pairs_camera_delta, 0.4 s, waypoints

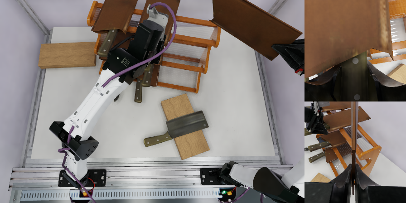R 324 -144 483, -73 -63 25, 68 -71 18, 5. L 4 -190 699, 26 -55 80, 94 35 -7, 31. Camera 885, 1 -31 -95

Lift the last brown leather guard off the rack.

R: position x=+0 y=+0 z=+0 rotation rx=+0.0 ry=+0.0 rz=-0.1 grip=-5 | L: position x=-2 y=+8 z=-10 rotation rx=+0.1 ry=-0.3 rz=+0.1 grip=+21
